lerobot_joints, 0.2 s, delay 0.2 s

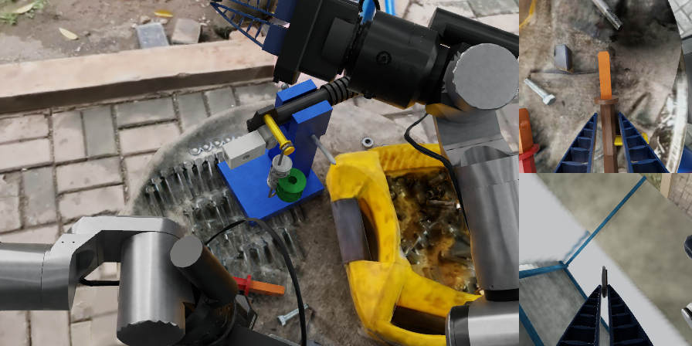R joints -68 -34 13 -62 -115 57 -16, 573 21 382, 33 94 4, -66 26 -70, 7. L joints -74 44 -73 -112 82 60 117, 275 -34 13, -9 -42 -90, -95 31 -5, 26. Camera 94 1 849, 50 -5 -87, 3 -100 7
{"right_j1.pos": -67.9, "right_j2.pos": -33.9, "right_j3.pos": 12.6, "right_j4.pos": -61.6, "right_j5.pos": -115.3, "right_j6.pos": 56.7, "right_j7.pos": -16.4, "right_grip.pos": 7, "left_j1.pos": -73.7, "left_j2.pos": 44.2, "left_j3.pos": -72.6, "left_j4.pos": -112.5, "left_j5.pos": 81.5, "left_j6.pos": 60.5, "left_j7.pos": 117.2, "left_grip.pos": 26}

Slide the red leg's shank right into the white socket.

{"right_j1.pos": -67.9, "right_j2.pos": -33.9, "right_j3.pos": 12.6, "right_j4.pos": -61.6, "right_j5.pos": -115.4, "right_j6.pos": 56.7, "right_j7.pos": -16.4, "right_grip.pos": 0, "left_j1.pos": -78.3, "left_j2.pos": 47.1, "left_j3.pos": -69.4, "left_j4.pos": -111.7, "left_j5.pos": 87.9, "left_j6.pos": 65.9, "left_j7.pos": 115.9, "left_grip.pos": 32}
